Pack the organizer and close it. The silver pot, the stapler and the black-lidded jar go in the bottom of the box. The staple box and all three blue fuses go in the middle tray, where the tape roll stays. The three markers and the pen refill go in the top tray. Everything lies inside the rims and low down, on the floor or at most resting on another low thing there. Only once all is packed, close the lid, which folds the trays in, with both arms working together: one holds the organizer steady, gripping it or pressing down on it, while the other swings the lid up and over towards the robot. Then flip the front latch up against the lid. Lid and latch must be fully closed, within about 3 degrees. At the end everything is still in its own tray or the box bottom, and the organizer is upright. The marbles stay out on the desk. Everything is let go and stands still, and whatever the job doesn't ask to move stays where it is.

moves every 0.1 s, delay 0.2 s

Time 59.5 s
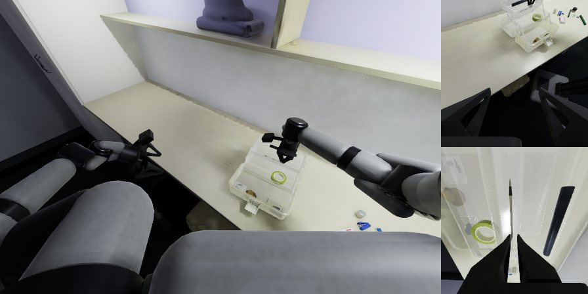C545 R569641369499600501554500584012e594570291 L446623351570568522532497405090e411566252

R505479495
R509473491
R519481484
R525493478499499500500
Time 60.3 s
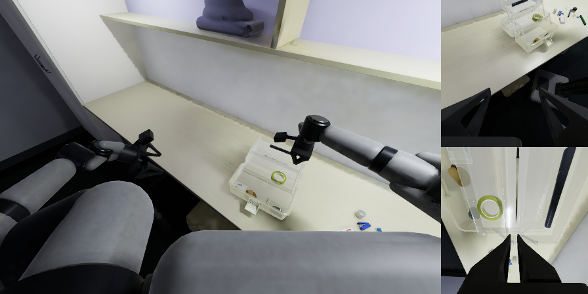C545 R580633359500600501552500586012e606563283 L446623351570568522532497405090e411566252

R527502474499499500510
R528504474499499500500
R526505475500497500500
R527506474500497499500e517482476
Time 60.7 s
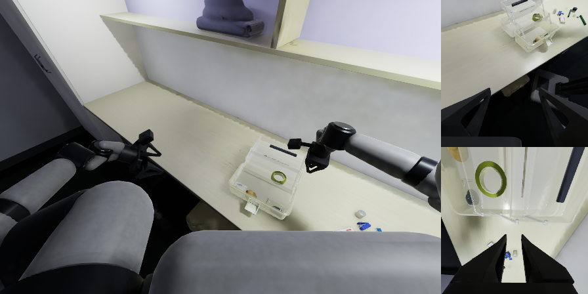C545 R590633350499600501550500587027e615560273 L446623351570568522532497405090e411566252

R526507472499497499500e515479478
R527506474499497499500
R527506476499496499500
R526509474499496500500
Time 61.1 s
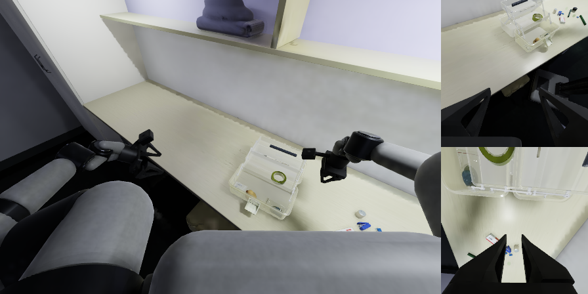C545 R602635340500600502545499589027e622552263 L446623351570568522532497405090e411566252

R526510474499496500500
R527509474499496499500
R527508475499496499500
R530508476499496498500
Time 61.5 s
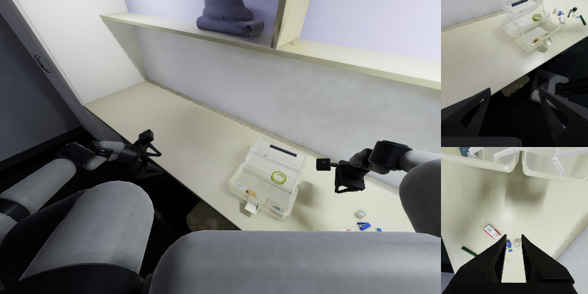C545 R610638332499600501540499592027e624543258 L446623351570568522532497405090e411566252

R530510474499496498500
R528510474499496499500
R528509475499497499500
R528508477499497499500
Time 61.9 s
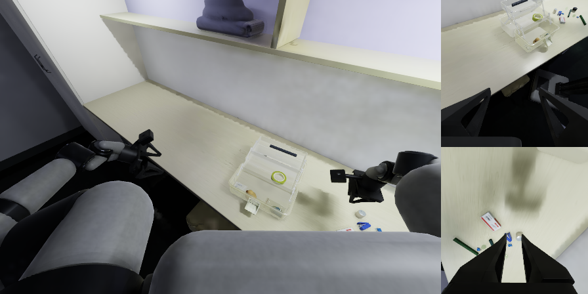C545 R621641323499600502534498594027e624532257 L446623351570568522532497405090e411566252

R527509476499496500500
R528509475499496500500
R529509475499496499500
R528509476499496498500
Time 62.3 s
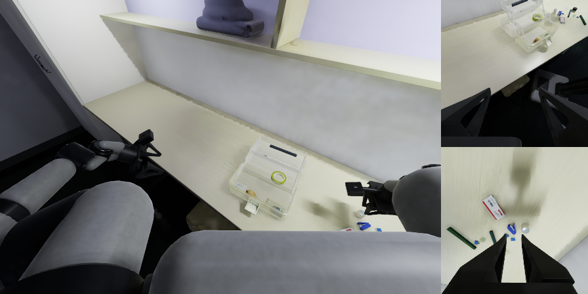C545 R631645314499600502528499596027e623527257 L446623351570568522532497405090e411566252

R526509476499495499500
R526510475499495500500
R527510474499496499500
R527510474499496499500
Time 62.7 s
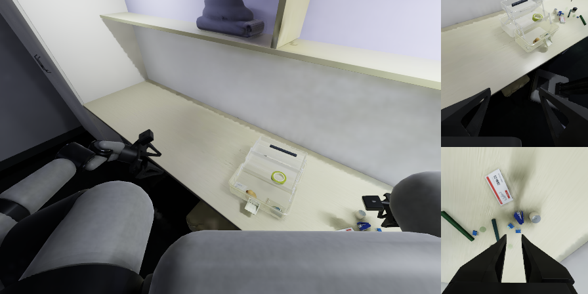C545 R641648305499600502522499598027e623527257 L446623351570568522532497405090e411566252

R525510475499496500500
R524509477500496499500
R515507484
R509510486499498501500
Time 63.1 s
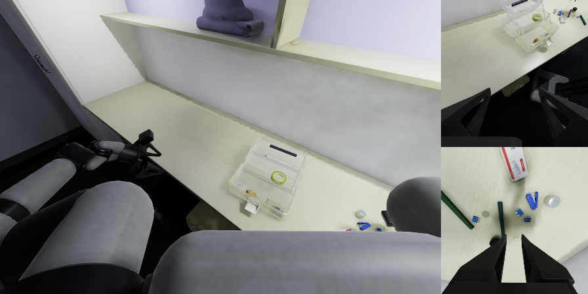C545 R653651296500600502517498599027e623529257 L446623351570568522532497405090e411566252

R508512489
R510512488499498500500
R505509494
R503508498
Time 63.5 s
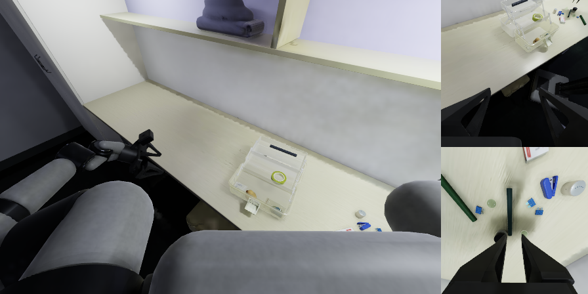C545 R658655290500600500514500599027e624532256 L446623351570568522532497405090e411566252

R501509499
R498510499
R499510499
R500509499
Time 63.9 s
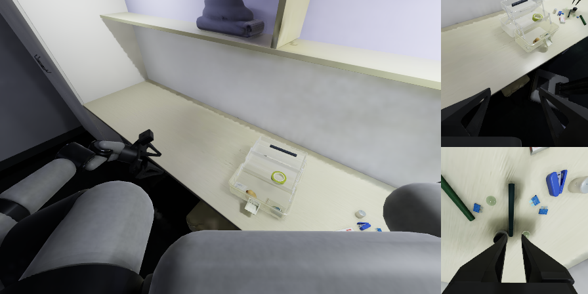C545 R659657289500600500513500599027e625536256 L446623351570568522532497405090e411566252

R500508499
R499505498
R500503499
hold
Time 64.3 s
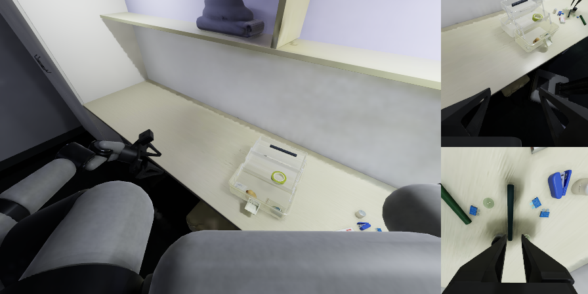C545 R659660289499600501513499599027e625539255 L446623351570568522532497405090e411566252

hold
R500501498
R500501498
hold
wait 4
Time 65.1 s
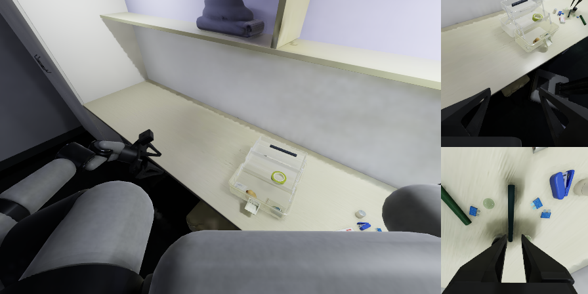C545 R659661289499600501513499599027e625540255 L446623351570568522532497405090e411566252

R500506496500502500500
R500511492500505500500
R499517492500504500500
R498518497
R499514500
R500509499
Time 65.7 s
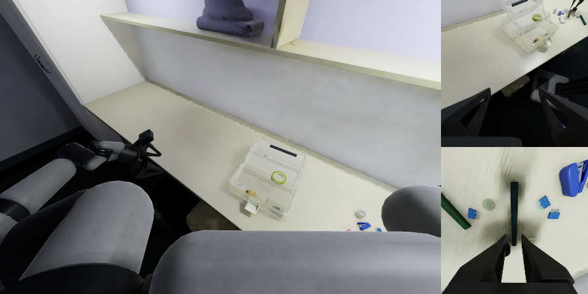C545 R659665287500600501517499599027e625543254 L446623351570568522532497405090e411566252

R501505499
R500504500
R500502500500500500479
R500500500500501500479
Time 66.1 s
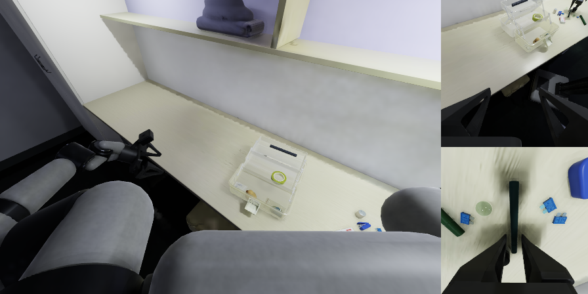C545 R659669287500600501517499599027e625547253 L446623351570568522532497405090e411566252

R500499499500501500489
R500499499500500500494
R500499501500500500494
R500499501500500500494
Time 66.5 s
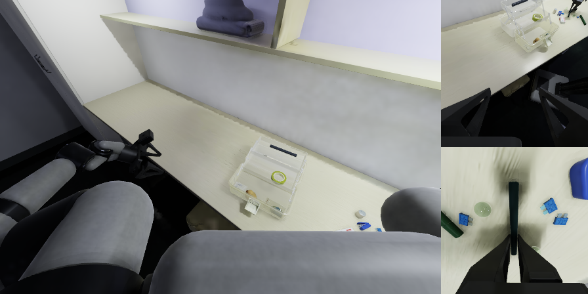C545 R659670287500600501517499599013e625548253 L446623351570568522532497405090e411566252

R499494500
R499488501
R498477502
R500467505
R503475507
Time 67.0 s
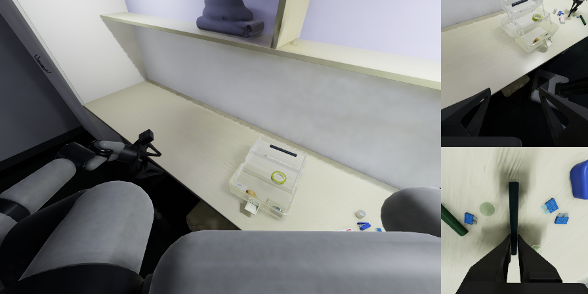C545 R658668286499600499518501598013e625545253 L446623351570568522532497405090e411566252

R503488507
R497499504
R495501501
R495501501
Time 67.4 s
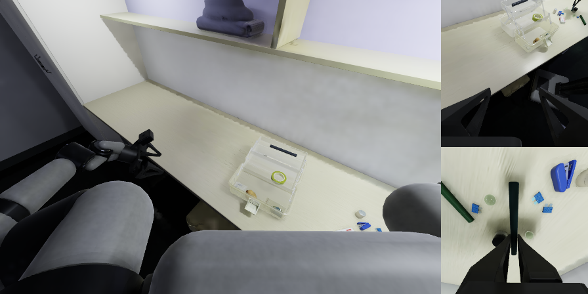C545 R660659288502600500517500599013e625537255 L446623351570568522532497405090e411566252

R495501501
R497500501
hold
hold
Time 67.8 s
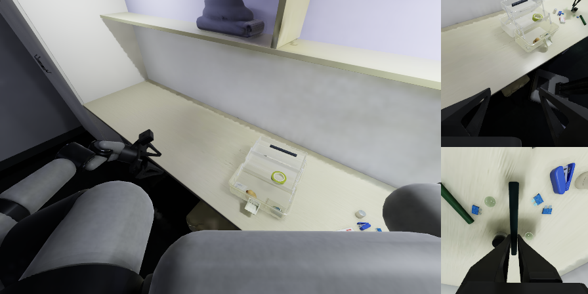C545 R659660288501600500517499599013e625537255 L446623351570568522532497405090e411566252

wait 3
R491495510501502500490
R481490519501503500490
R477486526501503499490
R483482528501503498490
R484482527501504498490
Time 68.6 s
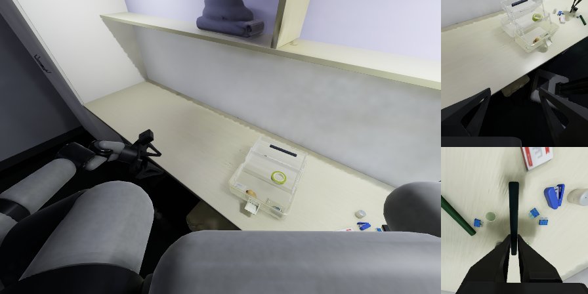C545 R652660291499600501520499598013e624535255 L446623351570568522532497405090e411566252

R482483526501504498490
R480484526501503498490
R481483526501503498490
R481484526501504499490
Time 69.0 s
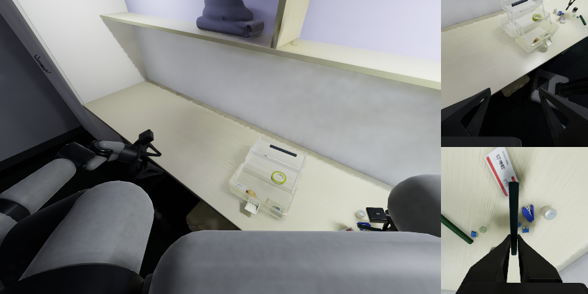C545 R643654301501600503526497597013e624531256 L446623351570568522532497405090e411566252

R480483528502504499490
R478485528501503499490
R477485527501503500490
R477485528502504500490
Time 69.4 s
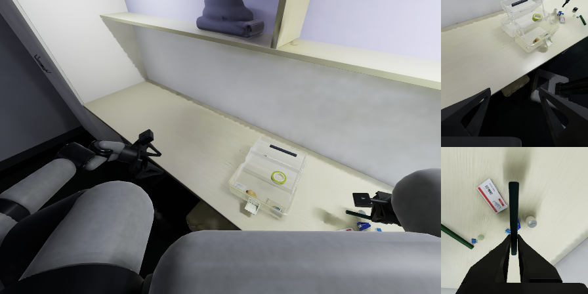C545 R635649311503600505531495595013e624529256 L446623351570568522532497405090e411566252

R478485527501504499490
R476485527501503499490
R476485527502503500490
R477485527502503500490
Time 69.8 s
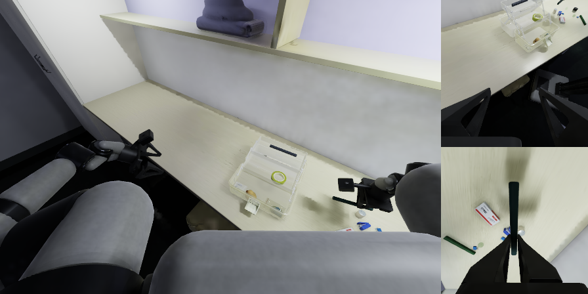C545 R625644321504600506536493593013e624532257 L446623351570568522532497405090e411566252

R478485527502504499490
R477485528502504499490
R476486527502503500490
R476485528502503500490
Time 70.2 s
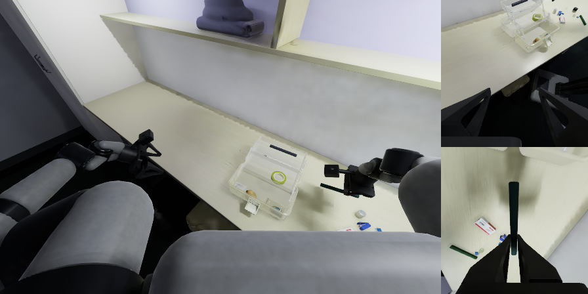C545 R616639331506600508541490591013e624539258 L446623351570568522532497405090e411566252

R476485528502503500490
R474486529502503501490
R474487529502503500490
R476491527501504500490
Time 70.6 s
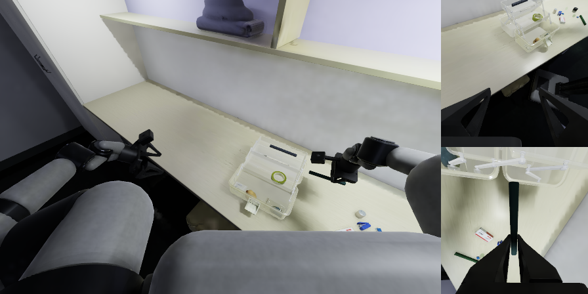C545 R607634342507599511544488589013e623550261 L446623351570568522532497405090e411566252

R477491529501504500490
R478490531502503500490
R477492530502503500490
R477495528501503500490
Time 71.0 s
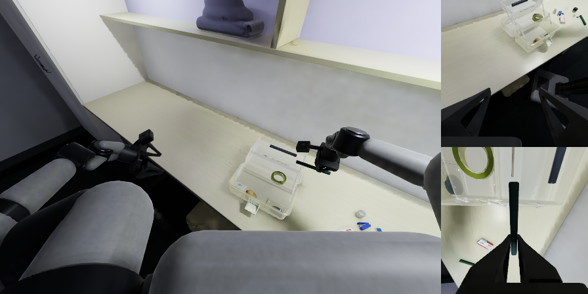C545 R597632352507599512548486587013e617558270 L446623351570568522532497405090e411566252

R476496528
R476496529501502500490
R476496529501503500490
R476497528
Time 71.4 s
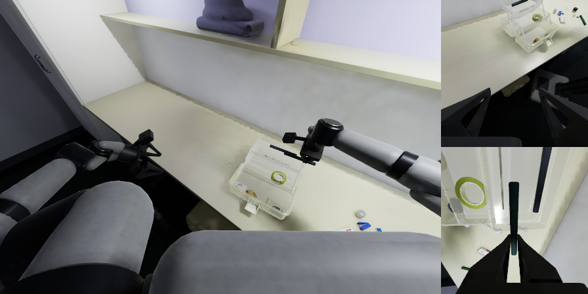C545 R587631363507599513550485585013e609562280 L446623351570568522532497405090e411566252

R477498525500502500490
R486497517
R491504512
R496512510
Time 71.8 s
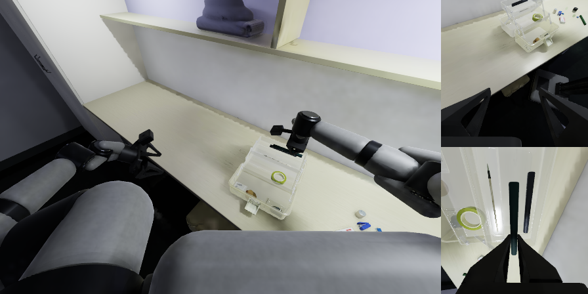C545 R577631373507599514552485584013e600565289 L446623351570568522532497405090e411566252

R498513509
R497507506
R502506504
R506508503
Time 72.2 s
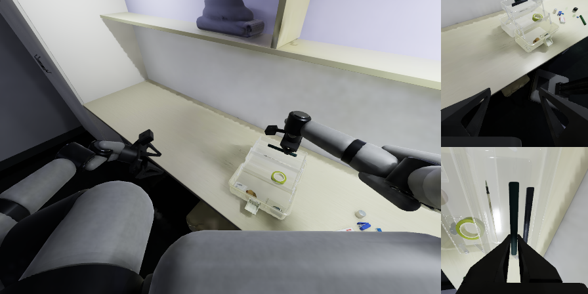C545 R574635376507599512552486584013e595566293 L446623351570568522532497405090e411566252

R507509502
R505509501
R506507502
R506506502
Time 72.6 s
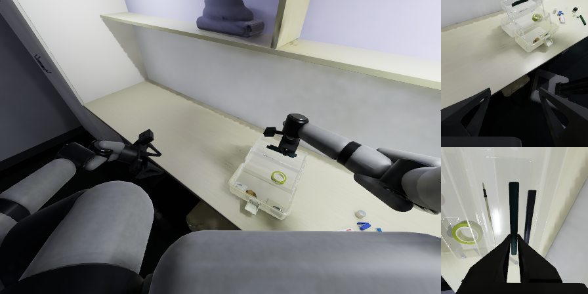C545 R574638377507599512552486584013e593568293 L446623351570568522532497405090e411566252

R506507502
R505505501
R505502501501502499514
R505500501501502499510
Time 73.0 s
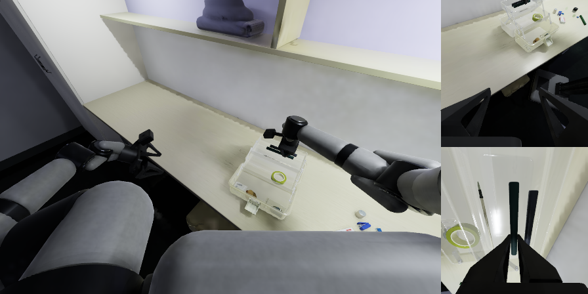C545 R574641377507599513552486584013e592569293 L446623351570568522532497405090e411566252

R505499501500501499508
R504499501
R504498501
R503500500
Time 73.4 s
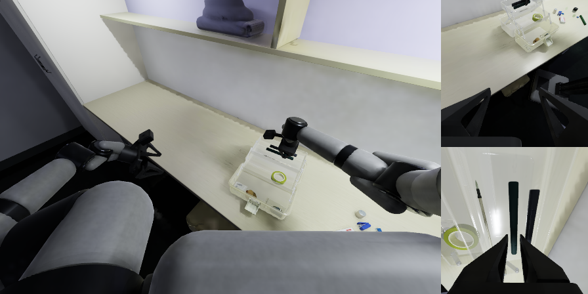C545 R574641378508599513552485584022e592570293 L446623351570568522532497405090e411566252

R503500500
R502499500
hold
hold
